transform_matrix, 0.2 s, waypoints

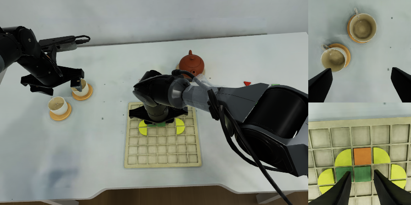R 338 12 23, 14 -5 -99, -3 -100 5, 34. L 411 288 120, 17 -2 -98, 6 -100 3, 83. Camera 20 -2 630, 54 4 -84, -3 -100 -7
right matrix: 0.989 -0.033 0.145 0.338 -0.025 -0.998 -0.052 0.012 0.146 0.048 -0.988 0.023; gripper: 0.034
left matrix: 0.983 0.059 0.172 0.411 0.063 -0.998 -0.018 0.288 0.170 0.028 -0.985 0.120; gripper: 0.083

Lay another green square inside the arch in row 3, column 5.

right matrix: 0.988 -0.036 0.150 0.338 -0.027 -0.998 -0.057 0.011 0.152 0.052 -0.987 0.025; gripper: 0.035
left matrix: 0.983 0.059 0.172 0.411 0.063 -0.998 -0.019 0.288 0.170 0.029 -0.985 0.120; gripper: 0.084
